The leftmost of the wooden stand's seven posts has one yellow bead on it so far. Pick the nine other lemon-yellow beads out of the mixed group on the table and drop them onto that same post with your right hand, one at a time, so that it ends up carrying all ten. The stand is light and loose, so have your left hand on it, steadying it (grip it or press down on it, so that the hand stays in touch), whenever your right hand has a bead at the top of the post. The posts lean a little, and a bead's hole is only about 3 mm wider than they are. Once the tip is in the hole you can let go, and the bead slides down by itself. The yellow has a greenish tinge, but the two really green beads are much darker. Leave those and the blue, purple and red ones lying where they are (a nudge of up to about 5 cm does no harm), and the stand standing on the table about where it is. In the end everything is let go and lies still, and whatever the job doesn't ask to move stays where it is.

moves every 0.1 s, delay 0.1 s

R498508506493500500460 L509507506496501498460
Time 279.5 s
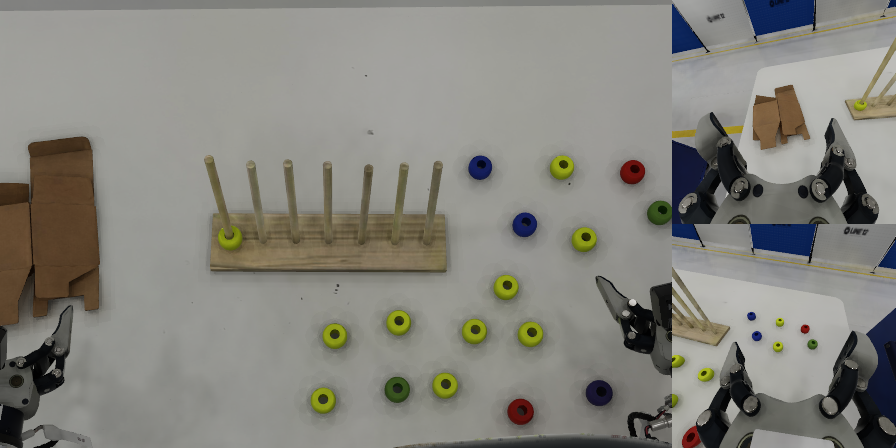C570 R581729322482519597597488520116e604699186 L420725308497517599599517500117e426697169

R495515512486500500460 L519513512492502495460
R492516518484499500460 L526515515490503492460
R491517521485499499460 L527515516488504492460
R492519520484500499468 L526515516487504491460
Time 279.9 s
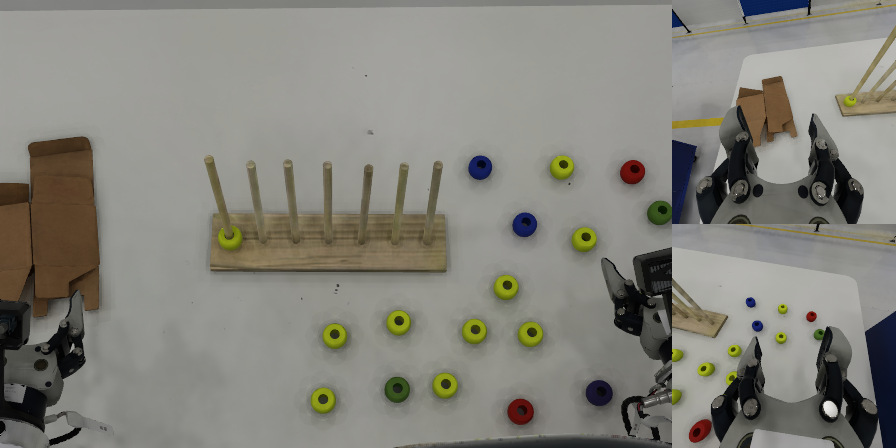C570 R579737326483539591597491523067e604701192 L427731313502529596600508495066e427699174

R492518519484500500482 L524513516487504491460
R493516518484500500494 L523514514486504490460
R492517518484500500500 L522512513486504490471
R492518518484499500500 L520511512486504491489
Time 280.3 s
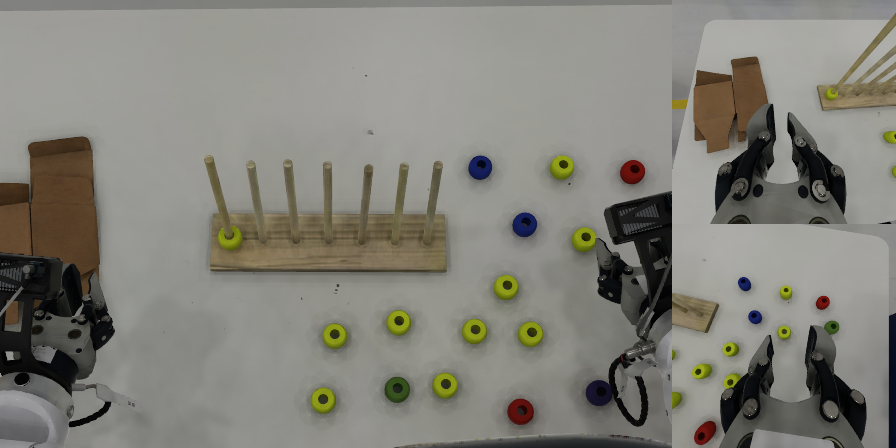C570 R576745332484560578597494524042e602703206 L436739318513547587599492490006e427701184

R492519518484499500500 L519510512486504491500
R493516516486500500500 L518510512486504491500
R493514513489500500500 L518510511486504490500
R495512510492500500500 L517510510486504490500
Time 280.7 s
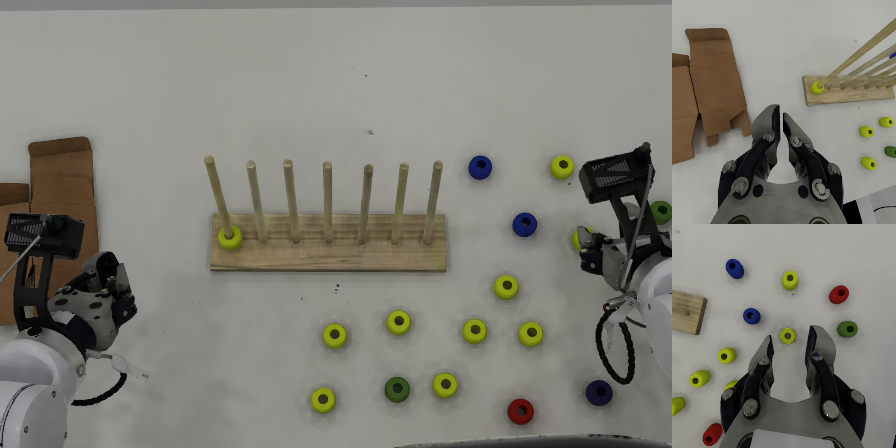C570 R574753338485576563597498525042e599702220 L443744322525562574596476488000e428702196

R496510507494500500500 L516510510486504491500
R496507505496500501500 L516510510485504491500
R497507503 L517510509485504491500
R498504502 L517509509486504490500
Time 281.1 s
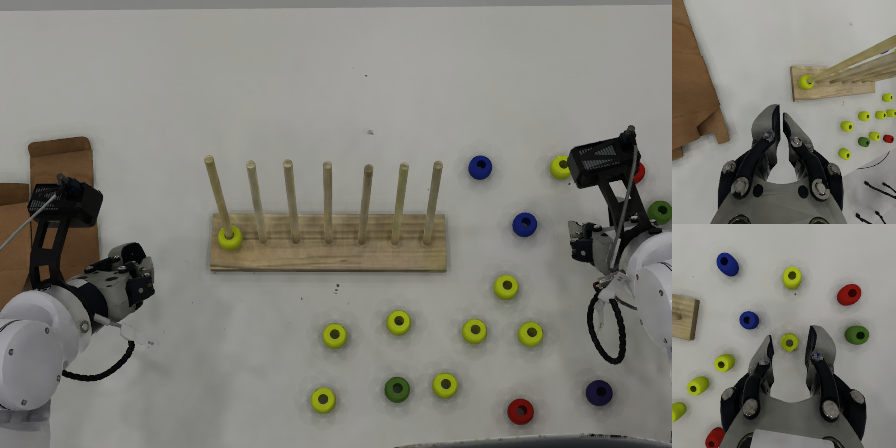C570 R573757341485581557597500525042e596701227 L450749325539572558591459489000e430701210

R498501500 L517510508486504490500
R498499501 L516511508485504491500
R498499501 L516511507486504491500
L510505506492502494500
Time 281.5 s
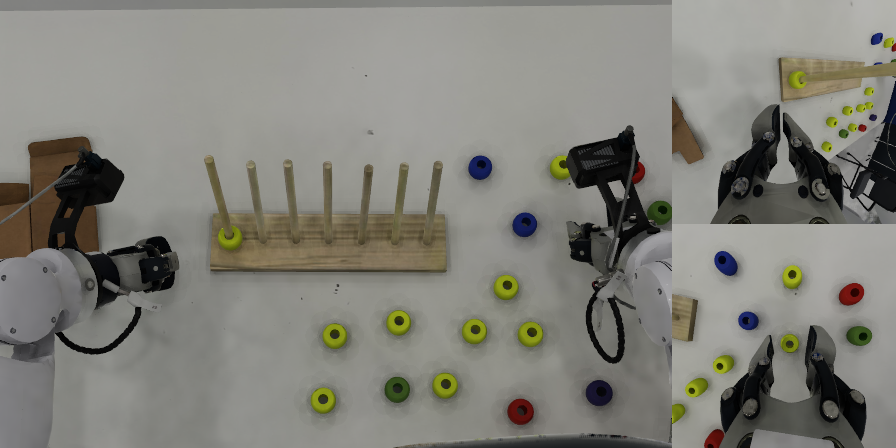C570 R573758341485581557597500525042e596701227 L456754328552575540583445494000e432696224

L509505504493501496500
L510507503492502495500
L511506503492502495500
L507503503495501497500
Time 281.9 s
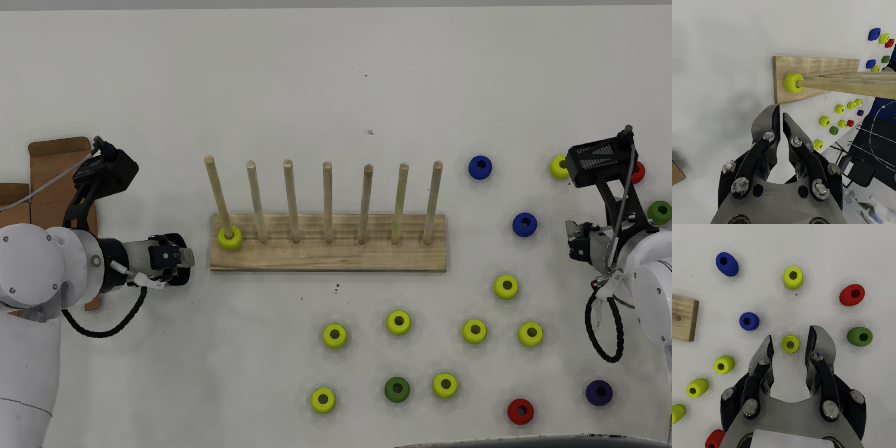C570 R572758341485581557597500525042e596701228 L459757329559575530579438499000e434691234

L506502502
L506504501499501499500
L507505501499501499500
L505503502
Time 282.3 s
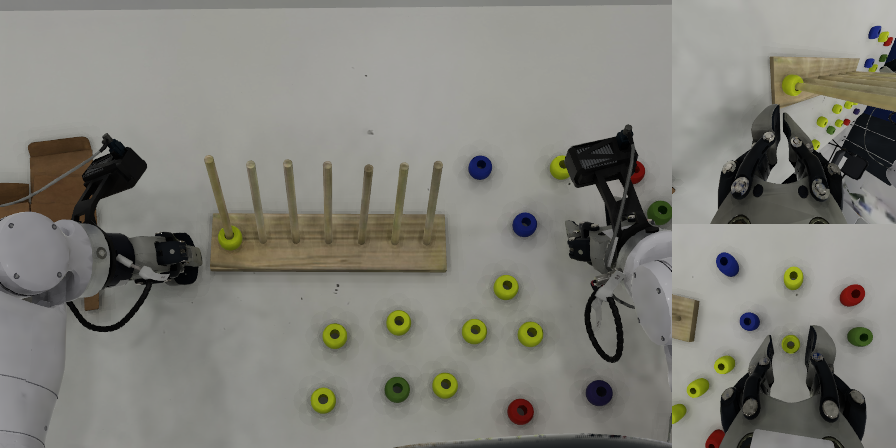C570 R572758341485581557597500525042e596701228 L461759330561574527577436500000e436688238

L505502502
L505503502
L505502501
L503501500
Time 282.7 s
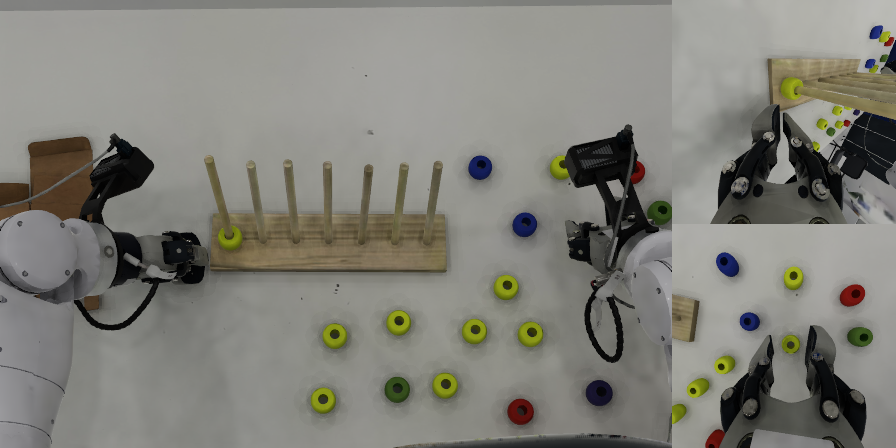C570 R572758341485581557597500525042e596701228 L463760330562574527577436500000e437687240

hold
hold
L502502501
L504505502
L505506503
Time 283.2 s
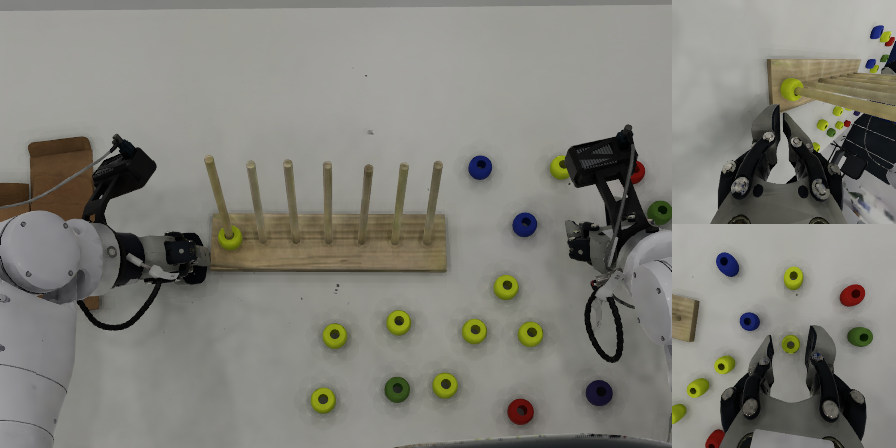C570 R572758341485581557597500525042e596701228 L463761330561574527577436500000e437687240

L505504503
L503504502
L501505501
L501504500
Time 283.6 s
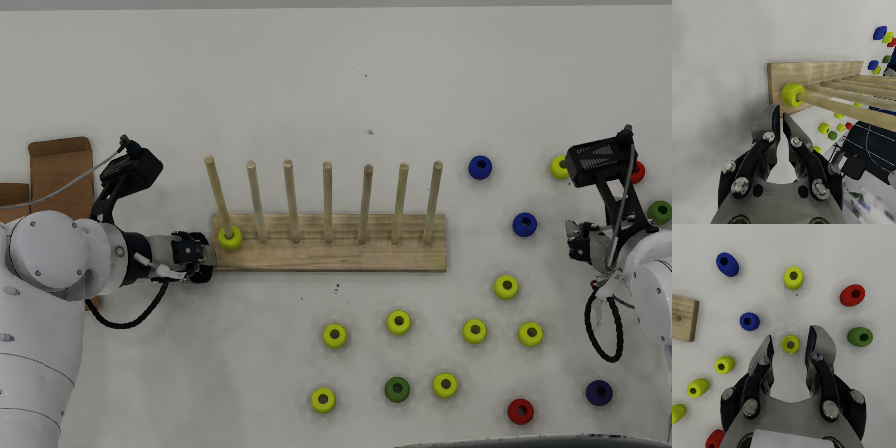C570 R572758341485581557597501525042e596701228 L465763331562574527577436500000e438685243

L501503500
L501502501
L500502500
L501502500
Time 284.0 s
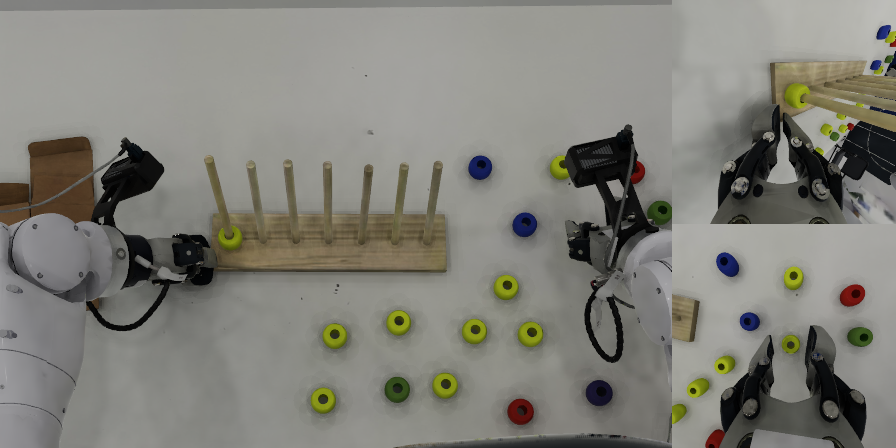C570 R572758341485581557597501525042e596701228 L465765331562574527577436500000e439684244

L501503500
L500500500
L500500500
hold
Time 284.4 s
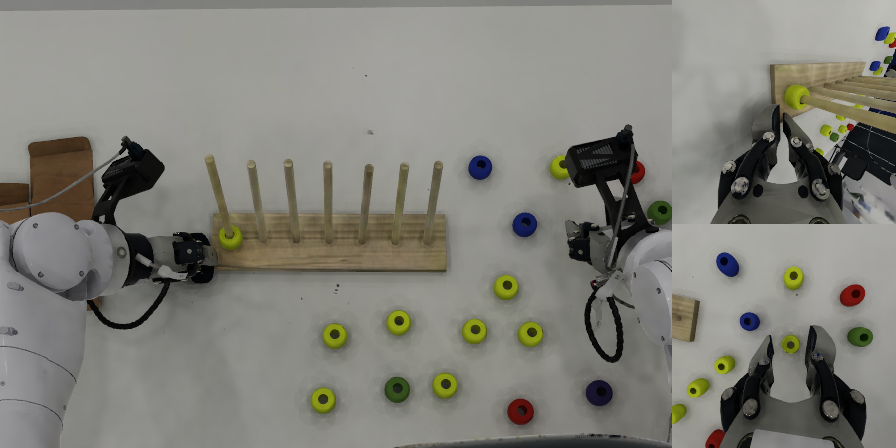C570 R572758341485581557597501525042e596701228 L465765332562574527577436500000e439683245

hold
L500501500
L500502500
hold
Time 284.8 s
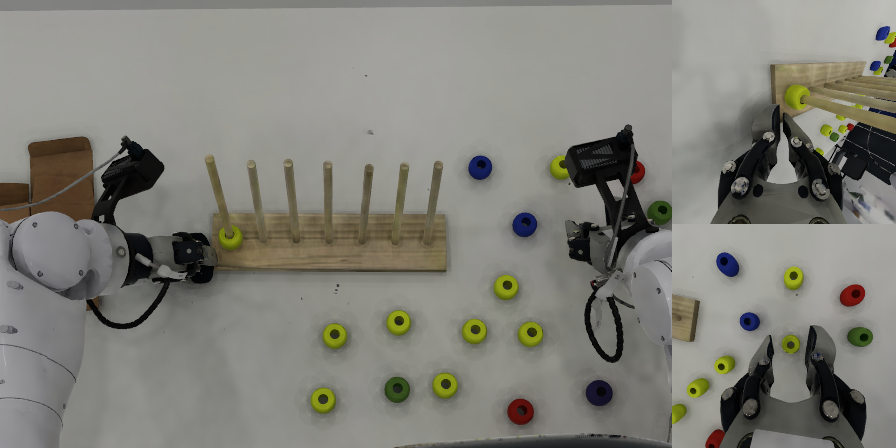C570 R572758341485581557597501525042e596701228 L465765332562574527577436500000e439683245

hold
hold
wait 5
R500507500
R500513500
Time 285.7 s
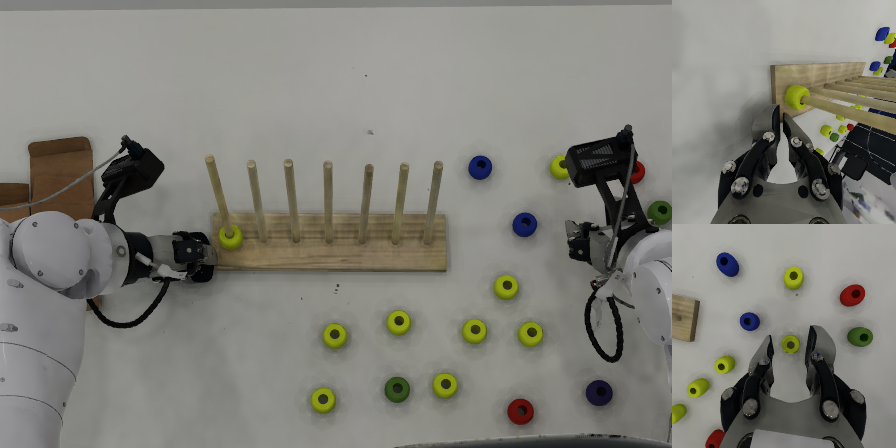C570 R572758341485581557597501525042e596701228 L465765332562574527577436500000e439682246

R500516499
R500514500
R500509500500500499492
R501505501500500499492
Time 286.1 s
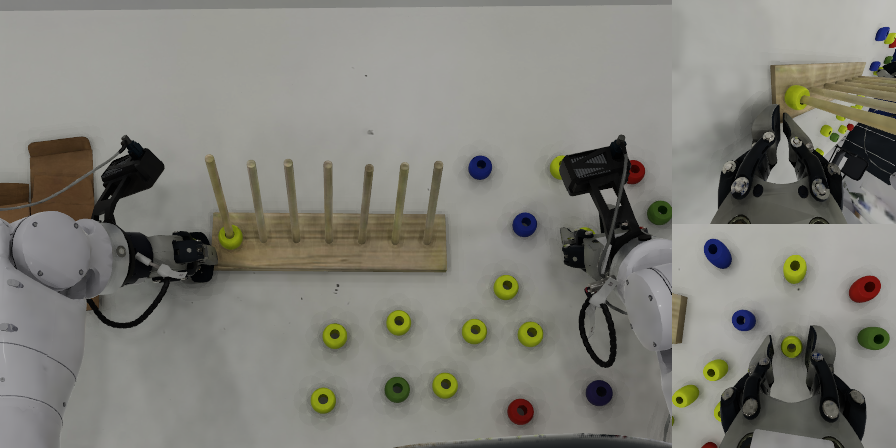C570 R572764341485581557597501525041e595701228 L465765332562574527577436500000e439682246

R501501501500500500476
R501500501500500500480
R501500501500500500488
R501500501500500500488
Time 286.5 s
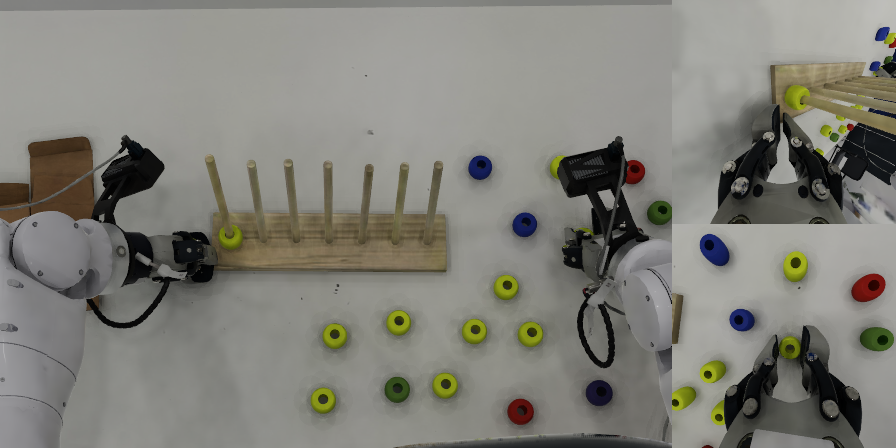C570 R572765341485581557597500526028e594701228 L465765332562574527577436500000e439682246

R501499500500500500488
R494490498
R487481496
R472471493
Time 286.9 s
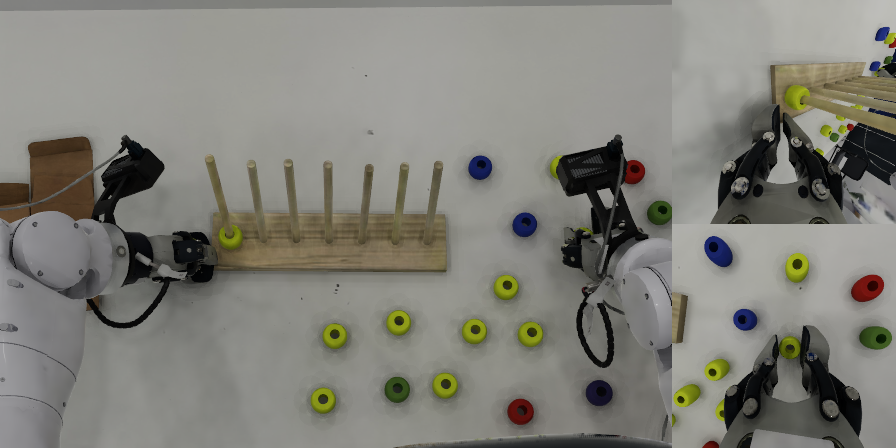C570 R571762340485581556597501525028e594702228 L465765332562574527577436500000e439682246

R462467489501499500490
R455465488
R455466487501497500490
R453465488501497500490
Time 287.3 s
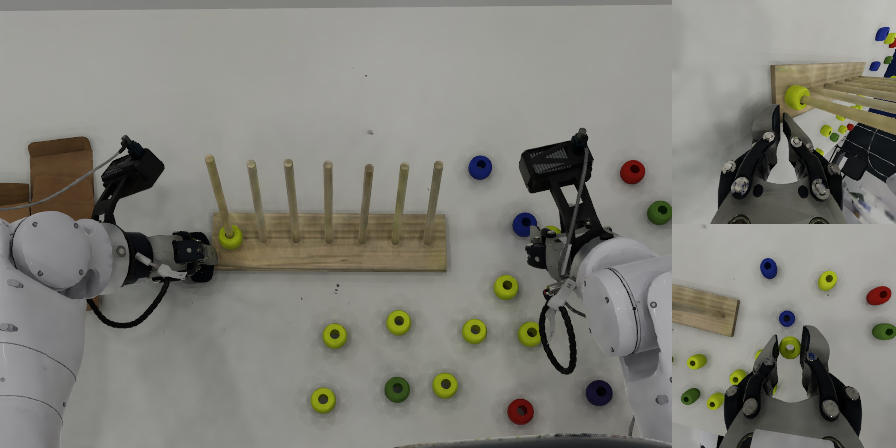C570 R556749335485581556597500526028e591703225 L465765332562574527577436500000e439682246

R454466488
R452465490501497500490
R452464491501497500490
R452464492501497501490
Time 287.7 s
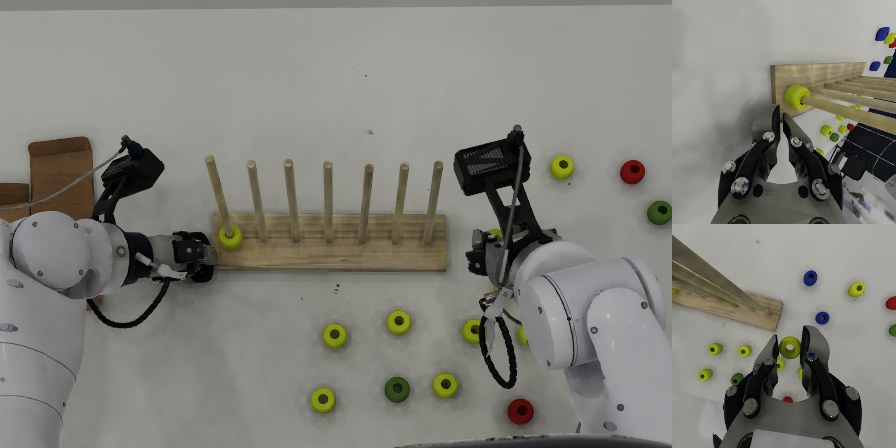C570 R538736330484581556596500528028e584704227 L465765332562574527577436500000e439682246

R451465493501497501490
R455468495
R457471496501497500490e483492520
R463476498501497500490e486491519
